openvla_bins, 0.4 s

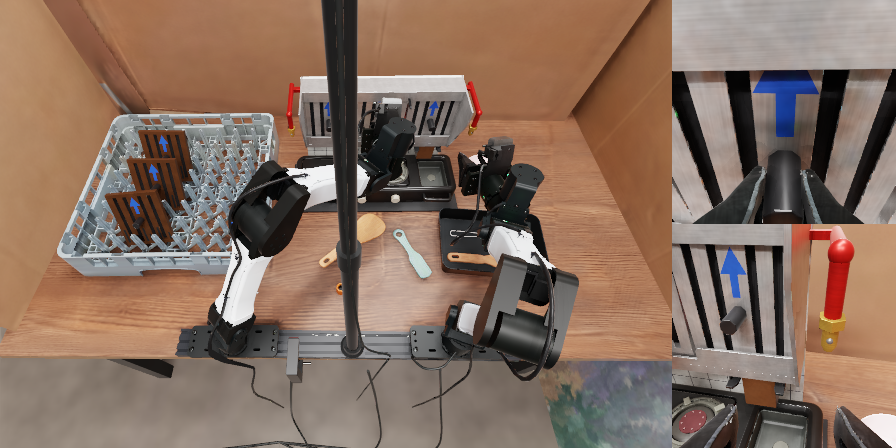R 312 -156 837, -18 -75 64, 98 -15 9, 42. L 110 -251 894, 0 -73 69, 100 2 2, 16. Camera 880, -1 -52 -86

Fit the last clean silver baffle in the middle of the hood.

128 128 128 128 128 128 122 129 129 129 135 129 128 0
